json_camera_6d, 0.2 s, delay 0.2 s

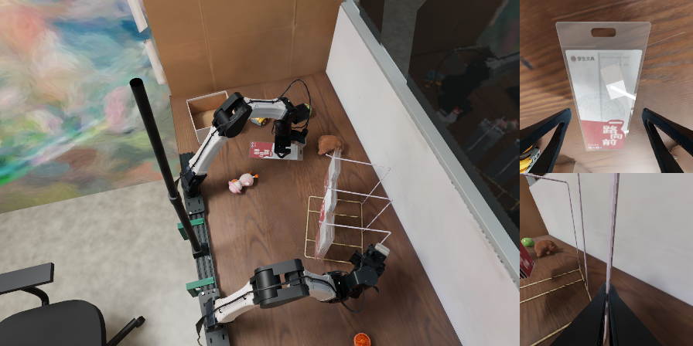R 385 243 1133, 60 -58 55, 79 53 -31, 3. L 94 -110 1488, -2 53 85, -7 84 -53, 91. Camera 1240, 0 -52 -85
{"right": {"position": [0.385, 0.243, 1.133], "rotation": [0.110, -0.618, -0.778, 0.789, 0.530, -0.310], "gripper": 0.003}, "left": {"position": [0.094, -0.110, 1.488], "rotation": [0.998, 0.066, -0.021, -0.067, 0.845, -0.531], "gripper": 0.091}}

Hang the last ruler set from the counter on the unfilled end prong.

{"right": {"position": [0.385, 0.243, 1.133], "rotation": [0.109, -0.618, -0.778, 0.789, 0.530, -0.310], "gripper": 0.000}, "left": {"position": [0.091, -0.105, 1.502], "rotation": [0.998, 0.066, -0.017, -0.065, 0.844, -0.532], "gripper": 0.091}}
